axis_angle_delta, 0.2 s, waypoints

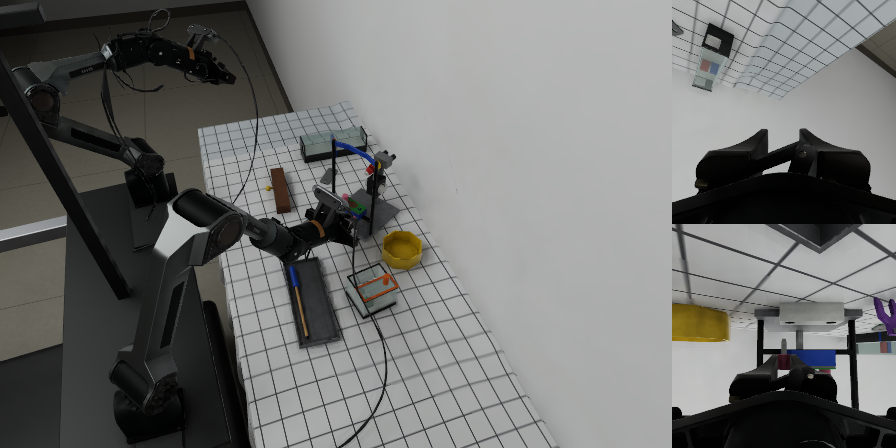R 445 19 70, 78 49 -39, -53 85 0, 13. L 236 423 254, 66 40 -63, -56 82 -7, 27. Camera 199 -694 836, 20 67 -72, 96 -28 0

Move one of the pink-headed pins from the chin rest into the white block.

right position: -0.4 0.2 -1.3; rotation: 0.19 0.49 0.85 1.0; gripper: 0.0
left position: 0.0 0.0 0.0; rotation: 0.26 0.39 -0.88 0.1; gripper: 2.8
